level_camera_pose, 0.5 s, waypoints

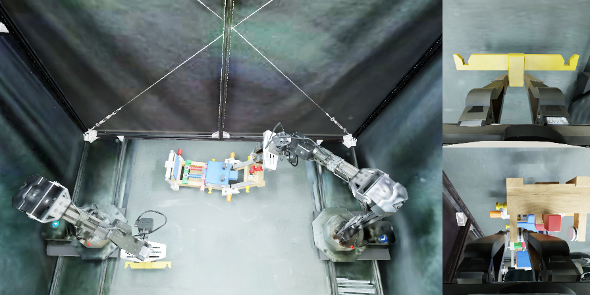R 157 1075 478, -46 89 3, -11 -2 -99, 17. L -232 1185 121, 0 100 0, -100 0 -1, 22. Camera 1236, 3 90 44, 100 -3 0
R539769369454589503489498401017 L442796280500600500400500499022

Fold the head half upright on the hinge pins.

R525763371480598502490500401001 L442796280500600500400500499009
